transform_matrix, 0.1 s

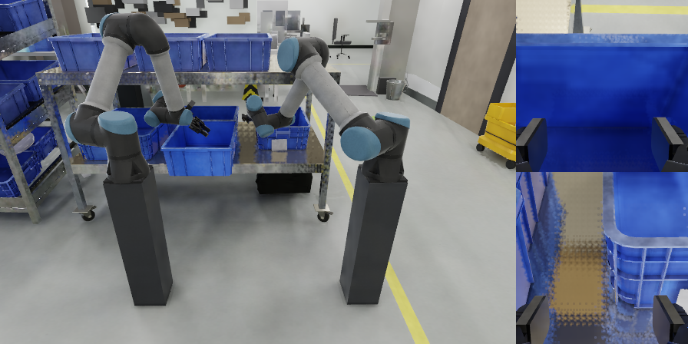R 617 6 235, 82 0 -57, -1 -100 -1, 60. L 496 258 216, 0 -77 -64, -100 0 0, 60. Camera -1045 -3 758, 89 -1 -45, -1 -100 0
right matrix: 0.567 -0.008 0.824 0.617 -0.010 -1.000 -0.002 0.006 0.824 -0.007 -0.567 0.235; gripper: 0.060
left matrix: 0.002 -1.000 0.000 0.496 -0.636 -0.001 -0.772 0.258 0.772 0.002 -0.636 0.216; gripper: 0.060

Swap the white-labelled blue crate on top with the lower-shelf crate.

right matrix: 0.573 -0.007 0.820 0.616 -0.005 -1.000 -0.005 0.021 0.820 -0.002 -0.573 0.229
left matrix: 0.002 -1.000 -0.001 0.483 -0.656 -0.001 -0.755 0.280 0.755 0.002 -0.656 0.216
